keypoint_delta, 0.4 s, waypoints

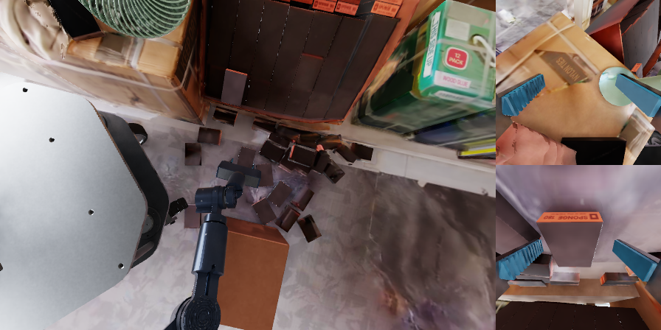R 7 828 75, 12 91 40, -97 1 26, 92. L -291 304 532, 51 81 28, 51 -2 -86, 92. Camera 866, 4 100 8, 100 -4 0

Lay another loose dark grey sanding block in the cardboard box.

R501520500503500498494499500 L500500500498500504502500496
